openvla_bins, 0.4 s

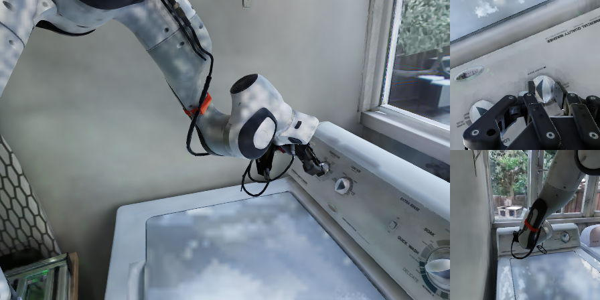R 255 48 823, 63 56 54, -4 -68 74, 33. Camera 492, -6 -92 -40

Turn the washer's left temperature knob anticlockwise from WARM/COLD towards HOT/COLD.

128 128 128 127 127 127 1
